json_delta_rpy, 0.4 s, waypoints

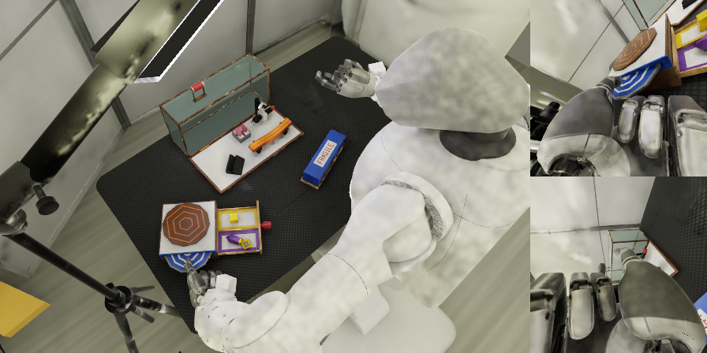R 496 -143 233, 99 7 -11, -1 -78 -62, 34, tips -42 -76 200, -38 -115 199, -18 -77 99, 1 -78 93, 19 -85 82. L 327 517 59, 94 -35 -1, -2 -4 -100, 24, tips -46 81 195, -44 113 196, -21 74 101, -1 77 95, 18 83 84. Camera -48 557 1043, 40 -33 -86, -64 -76 0

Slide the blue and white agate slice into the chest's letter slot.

{"right": {"position": {"x": -0.1, "y": 0.1, "z": 0.0}, "rotation": {"roll": 0.0, "pitch": 0.0, "yaw": 0.1}, "grip": 0.37, "thumb": {"thumb_x": 0.1, "thumb_y": -0.3, "thumb_z": -0.1}, "index": {"index_x": 0.1, "index_y": 0.2, "index_z": -0.1}}, "left": {"position": {"x": -16.1, "y": 8.8, "z": 1.2}, "rotation": {"roll": 2.6, "pitch": 2.6, "yaw": -0.5}, "grip": 0.28, "thumb": {"thumb_x": 0.4, "thumb_y": 0.7, "thumb_z": -0.3}, "index": {"index_x": 0.3, "index_y": -0.9, "index_z": -0.4}, "ring": {"ring_x": 0.0, "ring_y": 0.0, "ring_z": -0.1}}}
